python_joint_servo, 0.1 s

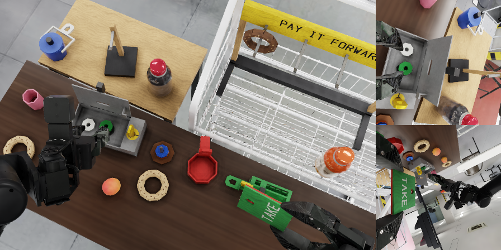R joints -19 -66 47 -111 19 -42 5, 306 -31 240, 11 99 -13, 41 7 91, 72. L joints 30 34 26 -132 89 55 57, 347 398 79, 55 20 -81, 35 -94 0, 39. Camera 190 89 985, 27 12 -96, 40 -92 0
right.servo_j([-0.331, -1.150, 0.816, -1.939, 0.323, -0.733, 0.087])
right.gripper.move(0.072)
left.servo_j([0.526, 0.601, 0.450, -2.310, 1.548, 0.963, 0.987])
left.gripper.move(0.039)

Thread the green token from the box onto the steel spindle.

right.gripper.move(0.058)
left.servo_j([0.507, 0.537, 0.399, -2.296, 1.497, 0.952, 1.020])
left.gripper.move(0.042)
